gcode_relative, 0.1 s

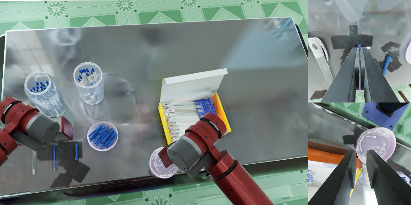R 430 -176 69, 0 7 -100, -40 92 7, 16. L 511 191 27, 0 -11 -99, 0 -99 11, 1. Camera 284 1 883, 35 -14 -92, -11 -99 11

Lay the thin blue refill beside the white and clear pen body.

T1 G91 G1 X0.6 Y-2.7 Z-1.7 A-0.7 B-0.1 C0.6 S16.2
T2 G91 G1 X0.0 Y0.2 Z-4.1 A0.0 B0.0 C0.0 S0.1
